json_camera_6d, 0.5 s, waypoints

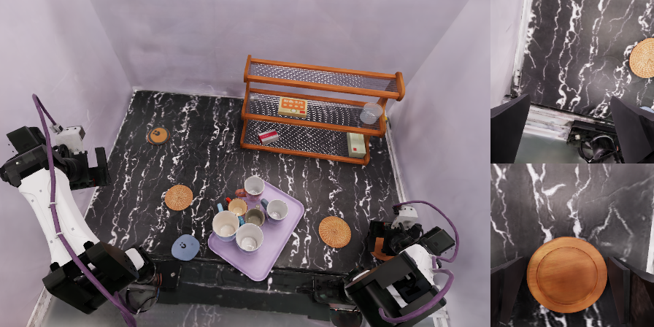R 453 249 874, 6 -17 98, 100 8 -5, 89. L -430 49 740, -10 0 100, 98 -15 10, 89. Camera 893, 1 -50 -86
{"right": {"position": [0.453, 0.249, 0.874], "rotation": [0.071, -0.982, -0.175, 0.995, 0.081, -0.051], "gripper": 0.089}, "left": {"position": [-0.430, 0.049, 0.740], "rotation": [-0.153, -0.988, -0.019, 0.983, -0.154, 0.098], "gripper": 0.089}}

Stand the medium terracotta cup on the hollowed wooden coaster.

{"right": {"position": [0.447, 0.234, 0.848], "rotation": [0.079, -0.981, -0.178, 0.996, 0.086, -0.034], "gripper": 0.090}, "left": {"position": [-0.430, 0.049, 0.740], "rotation": [-0.148, -0.989, -0.019, 0.984, -0.149, 0.100], "gripper": 0.090}}
